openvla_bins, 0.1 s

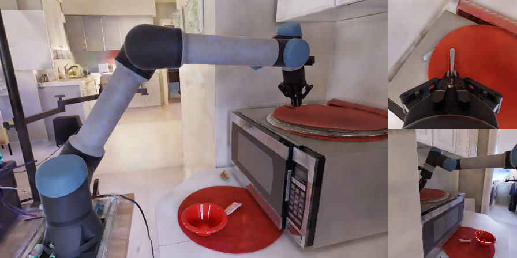R 406 -108 948, 32 77 55, 69 21 -69, 9. Camera 552, -2 -95 -30

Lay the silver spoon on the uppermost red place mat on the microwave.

128 130 128 128 128 128 0
